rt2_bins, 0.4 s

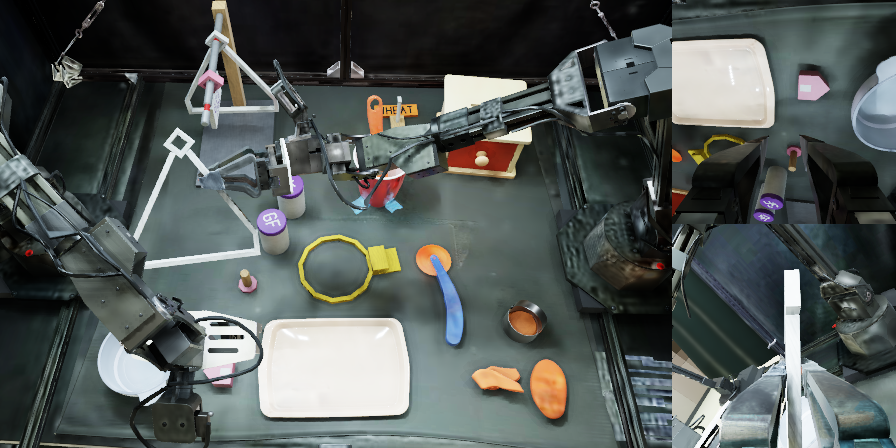R -19 173 256, -20 98 4, 75 18 -64, 9. L -194 151 120, 22 -14 -96, 2 99 -14, 28. Camera -427 -3 812, 52 1 -85, 3 -100 0

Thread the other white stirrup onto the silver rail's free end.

0 143 131 132 141 96 118 255 120 112 96 117 138 135 139
